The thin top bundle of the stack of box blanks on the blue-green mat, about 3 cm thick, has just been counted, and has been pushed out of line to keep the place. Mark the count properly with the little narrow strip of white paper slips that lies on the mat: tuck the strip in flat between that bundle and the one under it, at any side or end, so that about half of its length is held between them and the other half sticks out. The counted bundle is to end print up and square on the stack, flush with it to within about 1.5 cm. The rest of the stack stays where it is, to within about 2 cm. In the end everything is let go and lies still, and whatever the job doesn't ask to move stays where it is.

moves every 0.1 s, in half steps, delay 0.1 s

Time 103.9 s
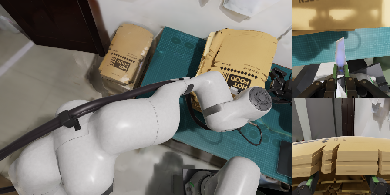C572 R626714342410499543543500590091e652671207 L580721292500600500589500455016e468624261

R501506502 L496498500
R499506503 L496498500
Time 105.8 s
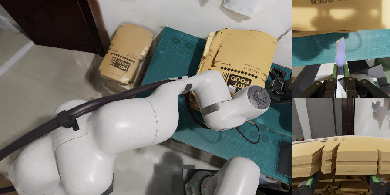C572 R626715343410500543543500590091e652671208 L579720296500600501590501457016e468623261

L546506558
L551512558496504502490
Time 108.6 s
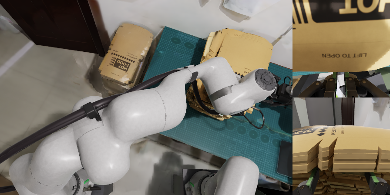C572 R627728343410499543543500590091e654677210 L585723306498600499589502455016e475633267

L512500508
L512500508
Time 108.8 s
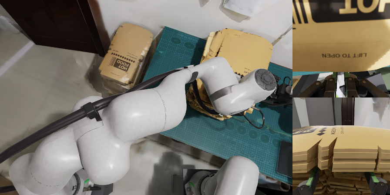C572 R627727343410499543543499590091e654677210 L585723306498600499589502455016e475633267

L512500508
L512500508
L512500508
L512500508
L512500508
L512500508
L512500508
L512500508
L512500508
L512500508
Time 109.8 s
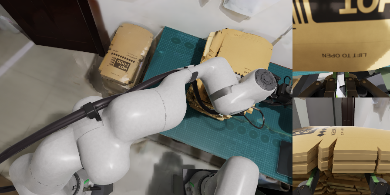C572 R627727343410500543543499590091e654677210 L585723306498600499589502455016e475633267

L512500508
L512500508
L512500508
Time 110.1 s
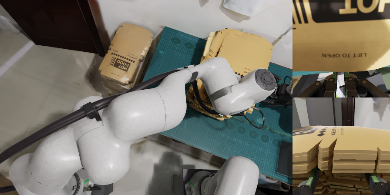C572 R627727343410500543543499590091e654676210 L585723306498600499589502455016e475633267

L511500506
L512500508
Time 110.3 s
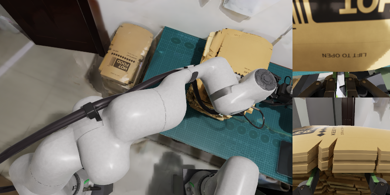C572 R627727343409501542542499591091e654676210 L585723306498600499589502455016e475633267

L511500506
L511500506
L511500506500500496521
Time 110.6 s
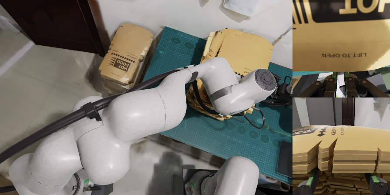C572 R627727343409501542542499591091e654676210 L585723306498600499589502455016e475633267

L511500506500500496521
L511500506500500496521
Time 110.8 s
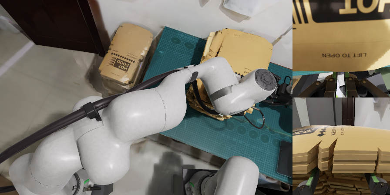C572 R627727343409501542542499591091e654676210 L585723306498600499589502455025e475634267

L511500506502500495511
L508496503
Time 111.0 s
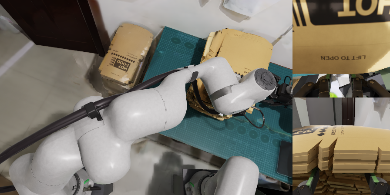C572 R627727342409501542542499591091e654676210 L587724307499600500589501455036e476634267

L503492501
L497490499
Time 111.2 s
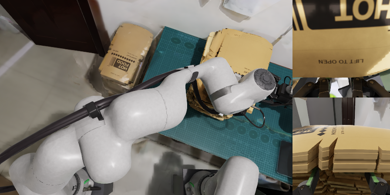C572 R627728342409501542542500591091e654676210 L587724307500600500589500455036e476634267

L495492498
L495492498
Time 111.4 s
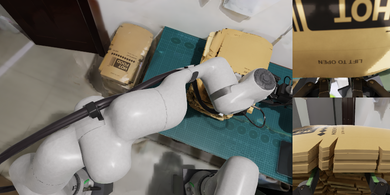C572 R627727342409501542542500591091e654676210 L588723307500600500589500455036e476634267

L494494496
L494494496
R519496485 L486480484
R538496472 L479466472
R548486465 L455456474
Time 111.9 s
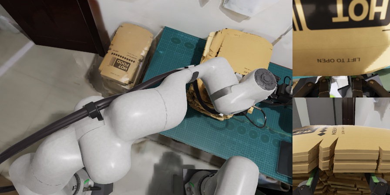C572 R627727342409500542542500591091e654676210 L588722306501600500589499454036e475633267

R555476462 L429454479
R541464475 L404460495
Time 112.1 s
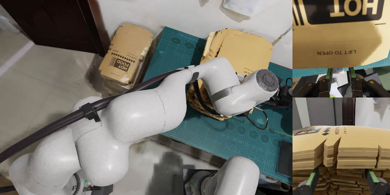C572 R631726338409500542542499591091e653676208 L586718305501600502589500454036e473630265

R527454488 L390468508495496504500
R513446501 L389478513495498502500
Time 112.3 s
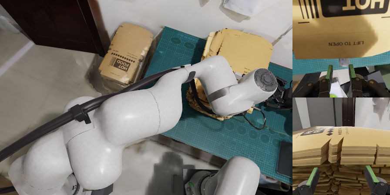C572 R633724336409501543543499591091e653674206 L578714307499600503589502454036e468625264

R501452508 L390482515494498501500
R492462510 L393484511495498498500
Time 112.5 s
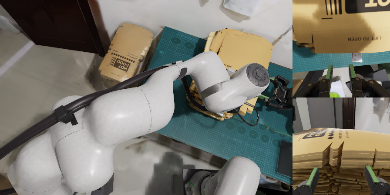C572 R633722337409501542542498591091e652673206 L573713309499600502589502455036e464622263

R485472511 L399484509495498498500
R479478512498502505500e498502490 L399482509
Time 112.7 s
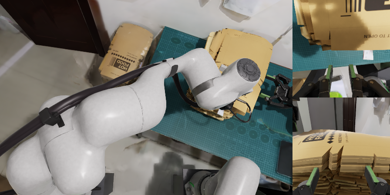C572 R632720337409502541541498591091e652672207 L566711312499600502589502455036e460619262

R476482515498504505500e498504490 L397480509
R475484518498506505500 L401480510
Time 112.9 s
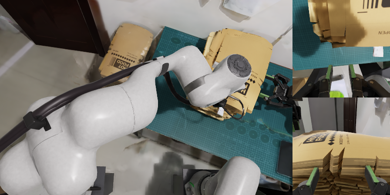C572 R631720337409502541541498591091e652672206 L560710314498600502589502455036e456616260

R467484519498506505500 L400480512
R460484518498504505500 L399480515
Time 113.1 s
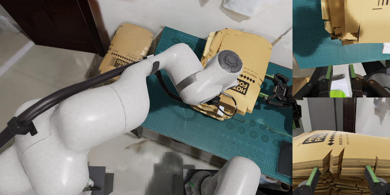C572 R631720338409502542542498591091e652672206 L553708316498600502589503455036e452613258

R458484519498504505500 L403480513
R460484518498504505500 L413482511
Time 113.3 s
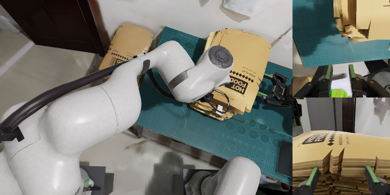C572 R629720339410502543543498590091e652672206 L546706318498600502589503455036e448611256

R461486516498504505500 L424484506
R466486513498502505500 L437486502496500495500
